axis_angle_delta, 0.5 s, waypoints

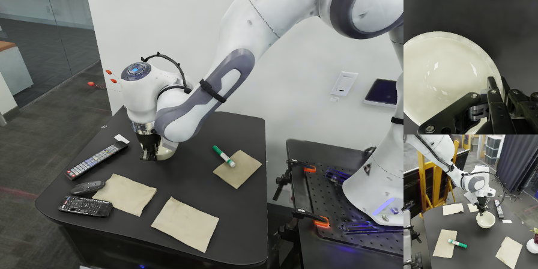R 677 5 57, 1 -21 -98, 1 98 -21, 8. Camera 450 513 608, 11 -77 -63, -98 -20 7

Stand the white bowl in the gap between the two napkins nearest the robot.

position: -1.3 0.7 3.1; rotation: 0.35 0.92 0.19 1.1; gripper: 0.0
